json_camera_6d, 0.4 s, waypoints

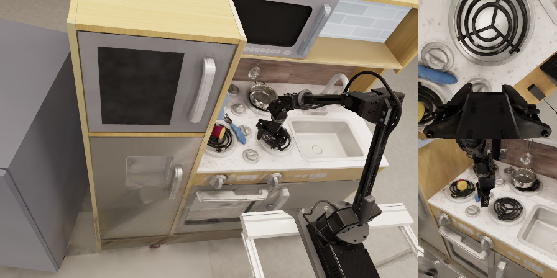R 176 3 951, -19 64 75, 81 53 -25, 39. Camera 767, 22 -59 -78
{"arm": {"position": [0.176, 0.003, 0.951], "rotation": [0.557, -0.556, 0.616, 0.809, 0.531, -0.251], "gripper": 0.039}}

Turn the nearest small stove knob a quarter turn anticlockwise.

{"arm": {"position": [0.144, 0.027, 0.946], "rotation": [0.859, -0.257, 0.443, 0.465, 0.754, -0.464], "gripper": 0.038}}
